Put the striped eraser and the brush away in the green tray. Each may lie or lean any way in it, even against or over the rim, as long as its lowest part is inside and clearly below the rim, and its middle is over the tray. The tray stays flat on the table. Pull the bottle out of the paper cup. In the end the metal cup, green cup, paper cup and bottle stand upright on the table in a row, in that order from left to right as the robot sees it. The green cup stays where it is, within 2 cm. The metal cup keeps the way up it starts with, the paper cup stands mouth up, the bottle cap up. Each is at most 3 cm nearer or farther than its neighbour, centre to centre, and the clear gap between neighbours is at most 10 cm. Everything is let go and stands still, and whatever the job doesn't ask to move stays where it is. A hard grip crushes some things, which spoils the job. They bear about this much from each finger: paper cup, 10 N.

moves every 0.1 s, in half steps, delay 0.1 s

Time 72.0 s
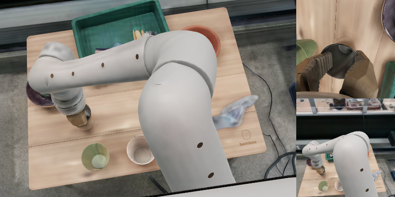C569 R443747329505599485469516594074e515622304

R412498297504438500490e426480473
R431496353500456502490e445488483
R487496469502488500490
hold
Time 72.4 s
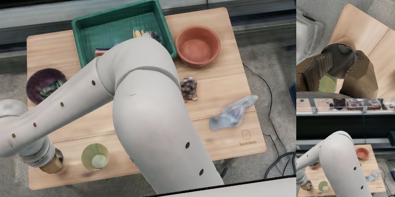C569 R428747299509599487441516579074e503620301

hold
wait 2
R500504500
R500510500
R500512498
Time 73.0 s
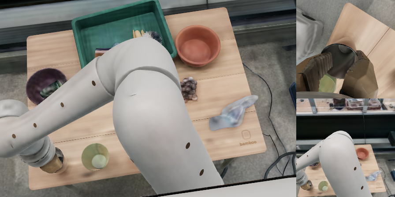C569 R428747299510599488440515579074e502620301

R498512498
R498512498
R498512500
R498512500
